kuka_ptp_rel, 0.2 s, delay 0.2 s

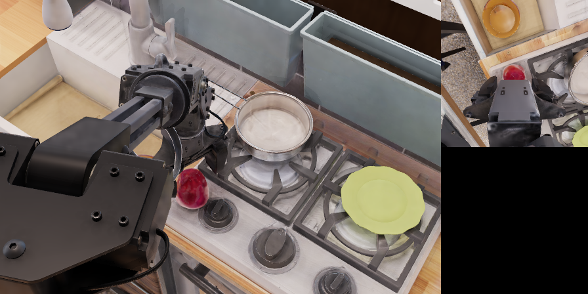R joints 23 3 33 1 51 -46, 250 104 52, 2 1 -100, 93 -37 2, 55. Camera -20 -122 587, 48 33 -81, 57 -82 0

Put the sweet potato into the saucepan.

PTP_REL {A1 -0.02, A2 1.03, A3 0.63, A4 0.03, A5 -1.58, A6 -0.01}
